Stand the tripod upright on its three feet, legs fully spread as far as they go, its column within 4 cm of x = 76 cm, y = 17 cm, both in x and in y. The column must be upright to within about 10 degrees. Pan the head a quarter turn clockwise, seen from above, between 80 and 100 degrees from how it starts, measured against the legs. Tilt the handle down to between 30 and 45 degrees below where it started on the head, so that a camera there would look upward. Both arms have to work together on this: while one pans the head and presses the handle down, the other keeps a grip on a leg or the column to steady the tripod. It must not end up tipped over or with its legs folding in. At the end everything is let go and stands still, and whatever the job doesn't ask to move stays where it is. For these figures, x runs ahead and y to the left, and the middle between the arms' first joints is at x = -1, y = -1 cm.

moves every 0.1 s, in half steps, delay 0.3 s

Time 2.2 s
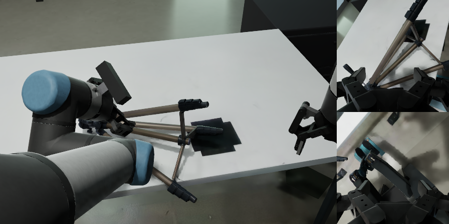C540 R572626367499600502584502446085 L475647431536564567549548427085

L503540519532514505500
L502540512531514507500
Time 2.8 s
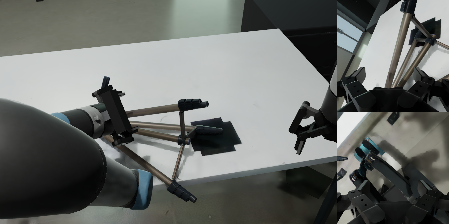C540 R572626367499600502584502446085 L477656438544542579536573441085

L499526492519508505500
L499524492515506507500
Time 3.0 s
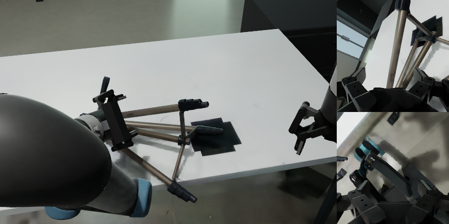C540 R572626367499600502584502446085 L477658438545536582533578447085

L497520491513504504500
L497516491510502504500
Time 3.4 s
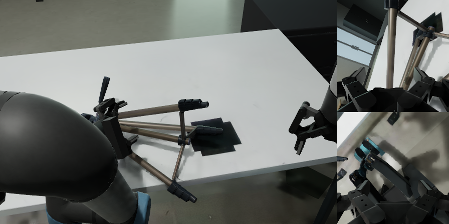C540 R572626367499600502584502446085 L477661437547528583528585455085

L500508498
L500508498
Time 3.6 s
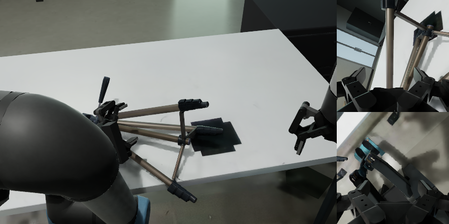C540 R572626367499600502584502446085 L477662436548526584528586457085

L500508498
L500508498
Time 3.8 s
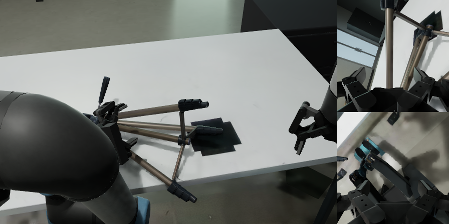C540 R572626367499600502584502446085 L477662436548526584528586457085

L500504498
hold
hold
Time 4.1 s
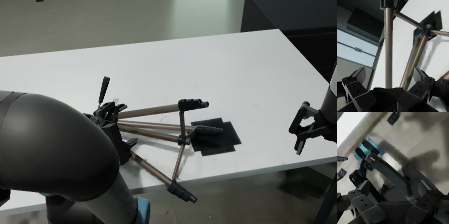C540 R572626367499600502584502446085 L477663436548527584528586457085

hold
hold
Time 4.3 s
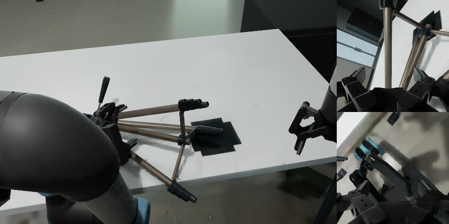C540 R572626367499600502584502446085 L477663436547527584528586457085

L515506533
L542520590
L554524613
L538518575
L512506522
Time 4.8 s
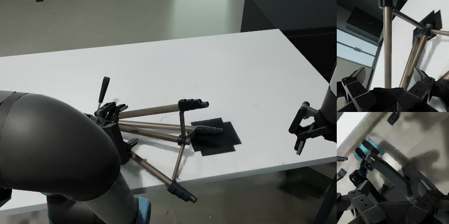C540 R572626367499600502584502446085 L480664442547527584527586457085

hold
hold
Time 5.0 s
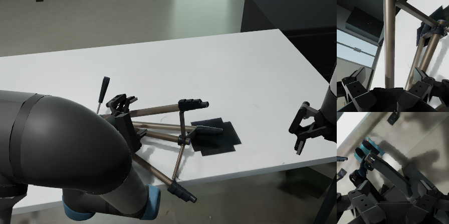C540 R572626367499600502584502446085 L484666451547527584527586457085

hold
hold
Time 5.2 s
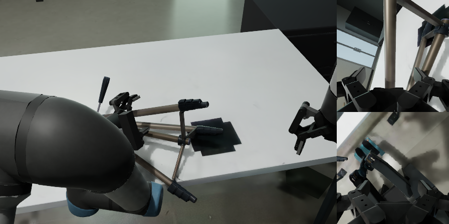C540 R572626367499600502584502446085 L484666451547527584527586457085

L500500502500500500460
L500500502500500500460
L500500500500500500460
L500500500500500500460
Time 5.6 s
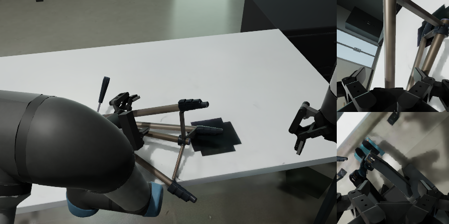C540 R572626367499600502584502446085 L484666451547527584527586457082

L500500500500500500460
L500498500500500500460
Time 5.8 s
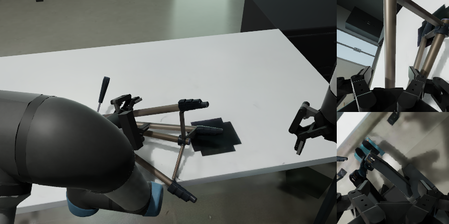C540 R572626367499600502584502446085 L484666451547527584527586457052

L500500500500500502475
L500500500500500502481
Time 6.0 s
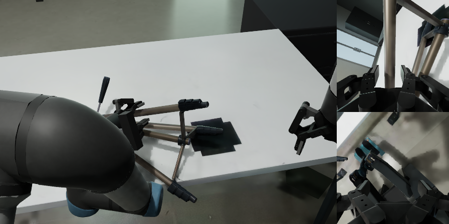C540 R572626367499600502584502446085 L484666451547527584527586457025

L500500500500500500481
L500498500500500500481
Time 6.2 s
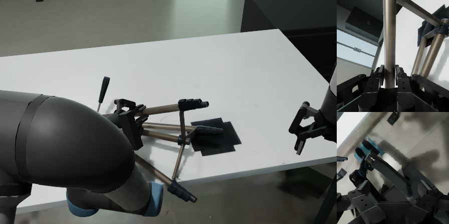C540 R572626367499600502584502446085 L484666451547527584527586457019

hold
hold
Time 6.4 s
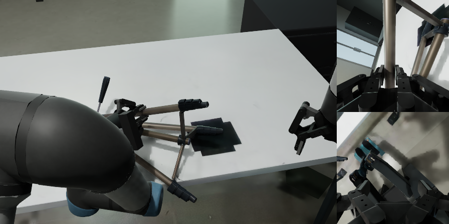C540 R572626367499600502584502446085 L484666451547527584527586457019

hold
hold
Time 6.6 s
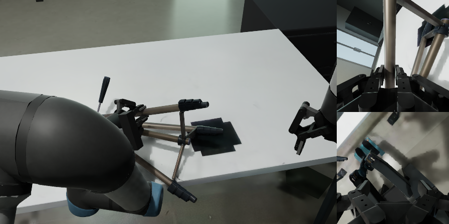C540 R572626367499600502584502446085 L484666451547527584527586457019

L500486500
L500474500
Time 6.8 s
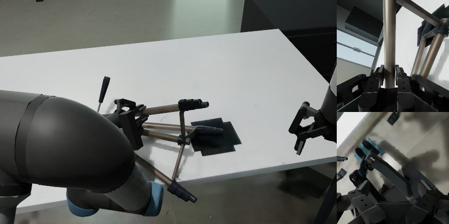C540 R572626367499600502584502446085 L484666451547528584527586457019

L500464500
L500464500
L500462500503502505490
L500460500507504509490
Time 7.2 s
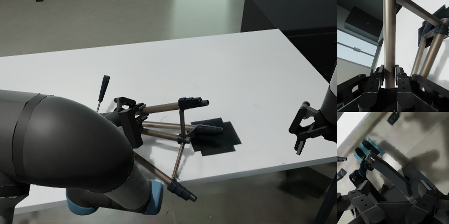C540 R572626367499600502584502446085 L484664451547528584527586456019

L498456500508506512490
L498456500508506512490
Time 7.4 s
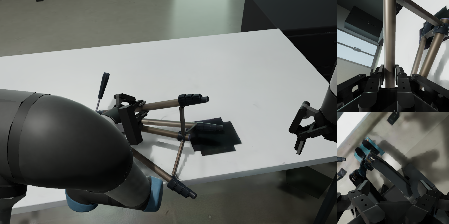C540 R572626367499600502584502446085 L484661451547528583526586456019

L496456499506506511490
L496456499508506514490
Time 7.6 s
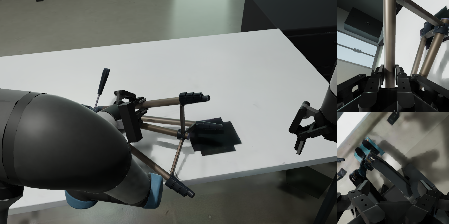C540 R572626367499600502584502446085 L484659451548528583522588457019

L496466499505504507490
L494466499509504510490
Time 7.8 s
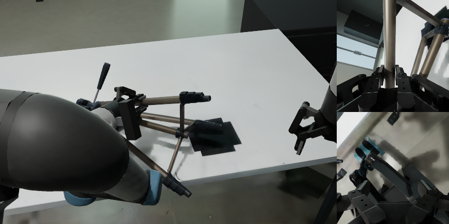C540 R572626367499600502584502446085 L484656451548529583518589458019

L492466499508506514490
L490456498513508520490
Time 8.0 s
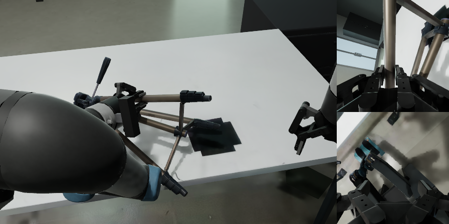C540 R572626367499600502584502446085 L484653451549530582514590459019

L490458498511508518490
L494468499509504510490
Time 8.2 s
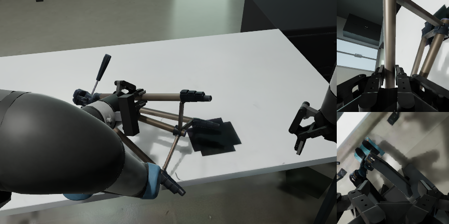C540 R572626367499600502584502446085 L484651451549530582510591461019

L496478501503502505490
L498486502
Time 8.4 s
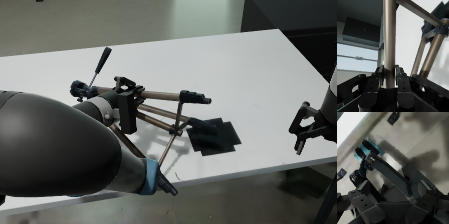C540 R572626367499600502584502446085 L483649450549531582503593463019

L498488502
L498488500
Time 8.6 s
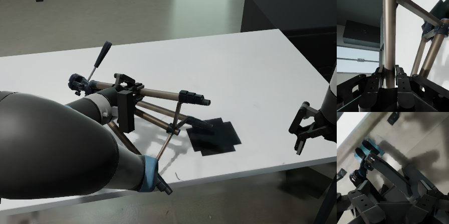C540 R572626367499600502584502446085 L483648450549531581502593464019

L498488500
L498490500
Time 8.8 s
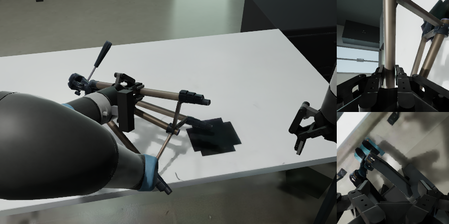C540 R572626367499600502584502446085 L483647450549531581501593463019

L500494502
L500496502
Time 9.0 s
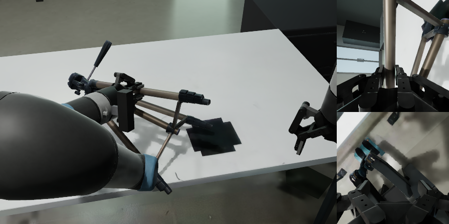C540 R572626367499600502584502446085 L483647450549531581501593464019

hold
hold
